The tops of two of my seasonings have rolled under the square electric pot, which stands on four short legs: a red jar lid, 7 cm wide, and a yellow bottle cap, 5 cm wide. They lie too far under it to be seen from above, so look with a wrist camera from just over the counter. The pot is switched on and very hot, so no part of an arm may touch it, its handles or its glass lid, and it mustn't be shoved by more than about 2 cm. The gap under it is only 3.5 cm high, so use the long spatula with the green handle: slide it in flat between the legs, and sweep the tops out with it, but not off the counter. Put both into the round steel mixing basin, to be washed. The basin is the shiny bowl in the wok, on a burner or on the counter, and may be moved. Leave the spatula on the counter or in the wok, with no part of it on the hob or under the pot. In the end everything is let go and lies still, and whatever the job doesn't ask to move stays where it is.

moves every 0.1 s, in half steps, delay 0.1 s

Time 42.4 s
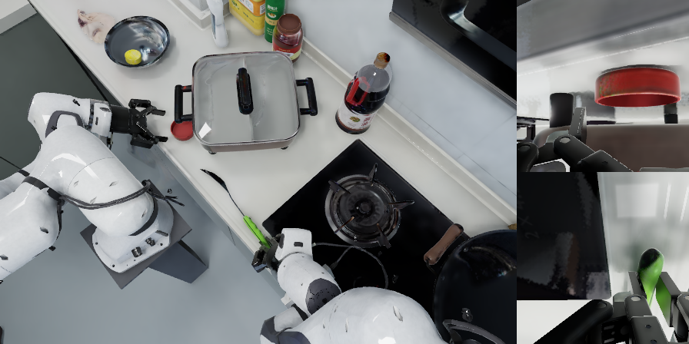C569 R501741293472586544421505439020e540598223 L433736380583554514483500599087e351653266

R500500500503500500508 L527520509
R501472499 L514516502
R503448494 L518514501
R505424491496500499540 L521514503
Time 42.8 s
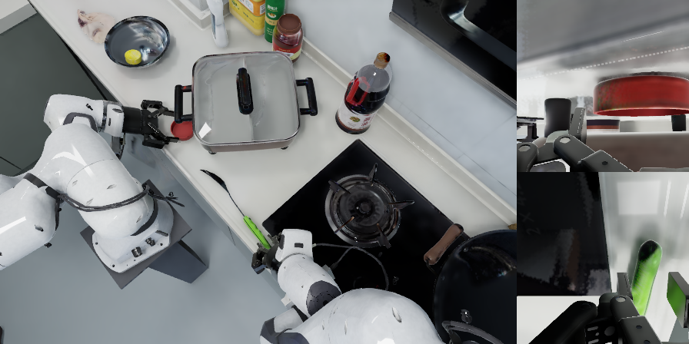C569 R501737293472585545421506440032e542595219 L440740381584552513484500599087e347658272

R509424487493500499540 L521512506e484500532
R507454493494500500540 L513510504e488492527
R507456493493500499540 L504506501500500500460
R502448491490500499535 L496500499500500500460
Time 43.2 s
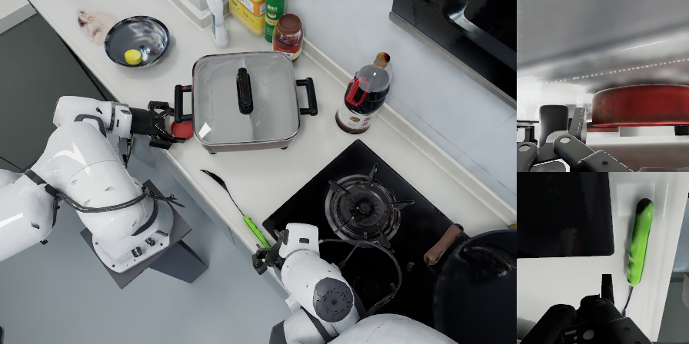C569 R502726291472586542420503439062e548586207 L443742382584552513484500599084e346658276

R511440494491500498525 L496498499500500500460
R514456494494500497516e556482457 L497498497500502500460
R502468491493500499507e555492469 L499498499500502500460
R506458497494500497500 L499500499500500500460
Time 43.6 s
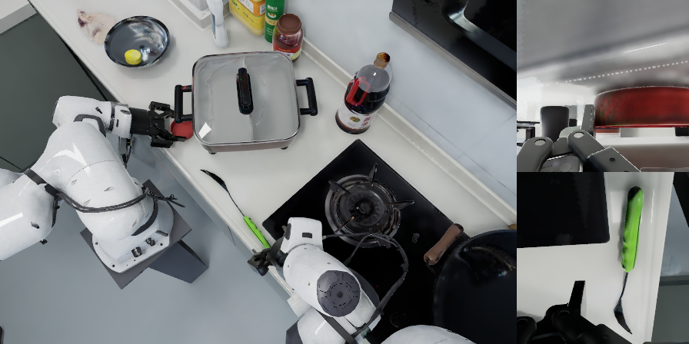C569 R503717291473588538420502440088e556583201 L443742382584552513485500599075e346658276

R505454494494500497500 L499502499
R507454495494500497500
R508448494491500498500 Le496490507
R506466497 Le496490507
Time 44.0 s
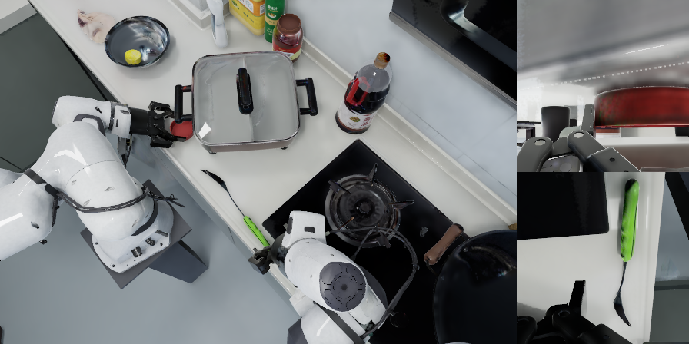C569 R504708290475590534420501440087e565582194 L442742382584552513484500599075e346657276

R503488497
R501506496 L483488498
L464476497
L467480494
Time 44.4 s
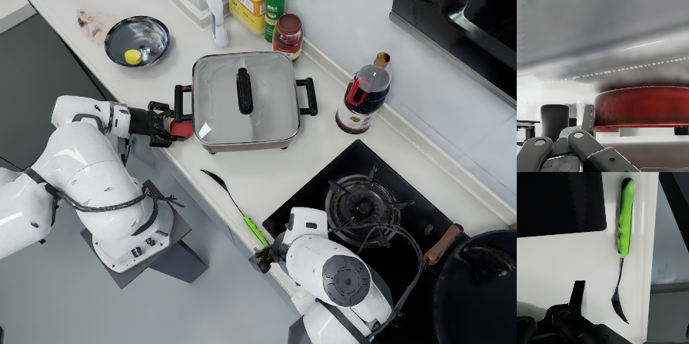C569 R504706289474591533420500440087e570582191 L441741382584552513484500599075e346656276

L473482491
L480482495
L473482497
L480490495
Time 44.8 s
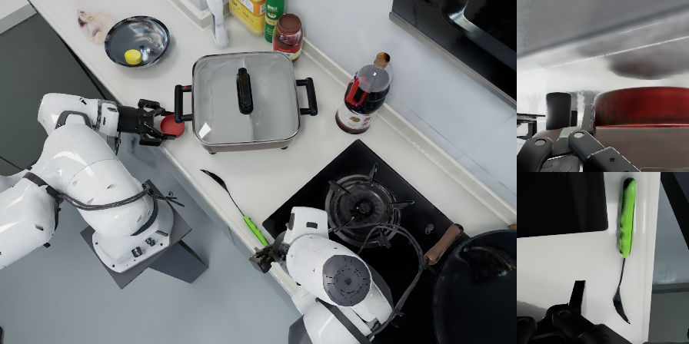C569 R505706290475591533420500440087e570582191 L434737381584553513484500599075e349653270

L487492496
L489490498
L484490496
L486492495
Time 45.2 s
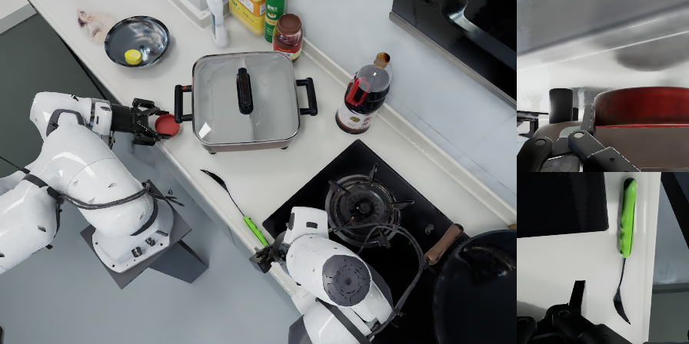C569 R505706290475591533420500440087e570582191 L432735381584552513484500599075e350652268

L487492496
L487490496
L487492496
L491496498
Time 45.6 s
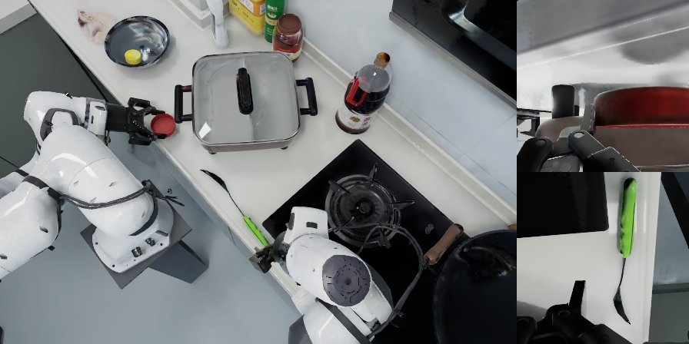C569 R505706290475591533420500440087e570582191 L429734380584552513484500599075e351651266

Le503506494
Le501508499
hold
hold
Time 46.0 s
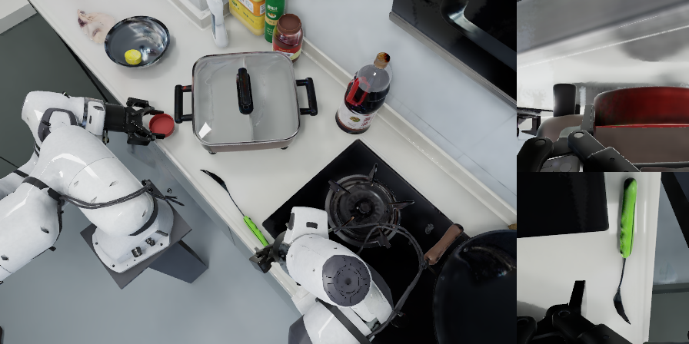C569 R505706290475591533420500440087e570582191 L429733380584552513484500599075e352651265

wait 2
L481486515499494501490
L463470531497486506490
L454458542497484506490
L461460537496484504490
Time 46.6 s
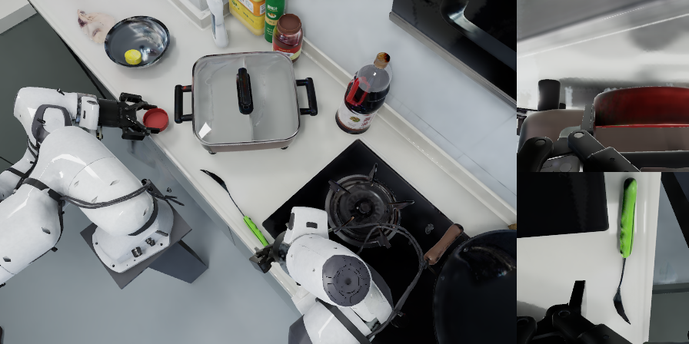C569 R505706290475591533420500440087e570582191 L423730384582555518478501598075e353650263

L461466540496484504490
L459468541496484507490
L464470548495482506490
L468472552495480506490
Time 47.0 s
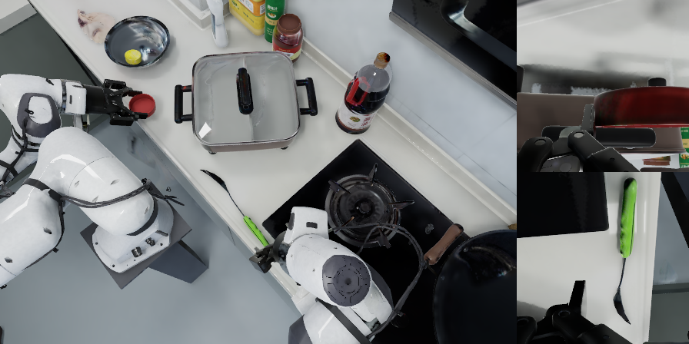C569 R505706290475591533420500440087e570582191 L415723393577559526466502594075e353647264

L474480561496480507490
L476482562496480507490
L480488566495480509490e477478549
L482492567495480509490
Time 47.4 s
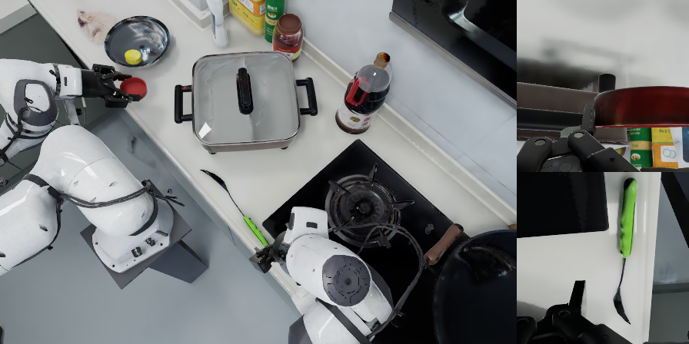C569 R505706290475591533420500440087e570582191 L409718404569563535452503588075e350642270

L487496570495478509490
L489498571495478509490
L490498570495478509490
L490498570495478509490
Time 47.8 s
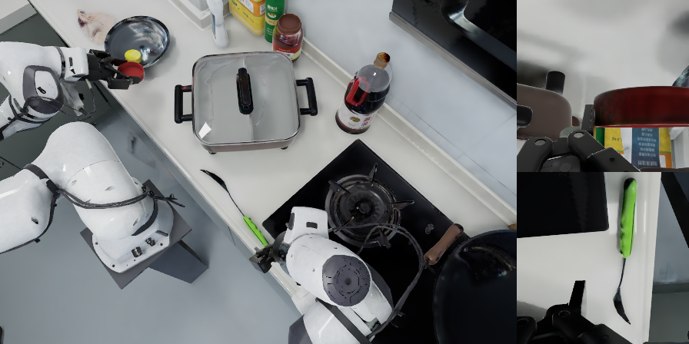C569 R505706290475591533420500440087e570582191 L406717420558569544437504578075e346634285

L490500570495478509490
L492502571495478509490
L490502573496478507490
L492504571496480507490
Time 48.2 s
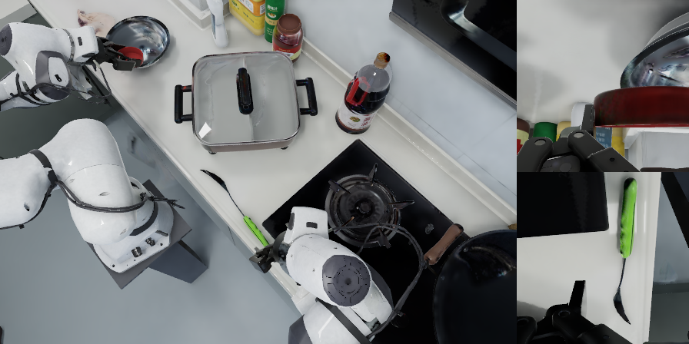C569 R505706290475591533420500440087e570582191 L404716434547573549426503567075e347623303

L492510568496482507490
L493514570496484507490
L496522570497486506490
L497528568499490504490
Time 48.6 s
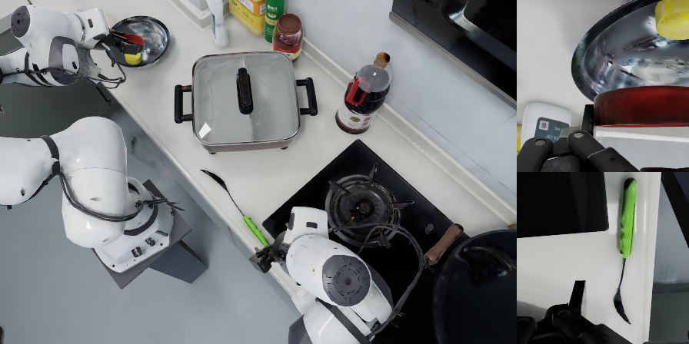C569 R505706290475591533420500440087e570582191 L402718448537577552418501557075e352615320

L499520540
L498520531
L498520528500496500490
L500526538
